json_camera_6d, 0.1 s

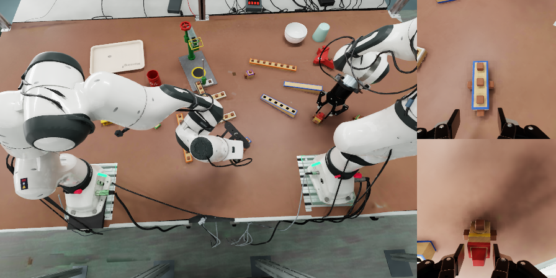R 539 -119 1104, -31 67 67, 75 60 -26, 43. L 106 45 1010, 38 5 92, 64 70 -30, 54. Camera 1030, -1 -39 -92
{"right": {"position": [0.539, -0.119, 1.104], "rotation": [0.580, -0.429, 0.692, 0.755, 0.603, -0.259], "gripper": 0.043}, "left": {"position": [0.106, 0.045, 1.010], "rotation": [0.664, -0.710, -0.235, 0.645, 0.702, -0.302], "gripper": 0.054}}

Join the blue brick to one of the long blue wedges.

{"right": {"position": [0.542, -0.125, 1.099], "rotation": [0.580, -0.429, 0.693, 0.755, 0.602, -0.260], "gripper": 0.042}, "left": {"position": [0.107, 0.045, 1.010], "rotation": [0.664, -0.710, -0.236, 0.644, 0.703, -0.302], "gripper": 0.054}}
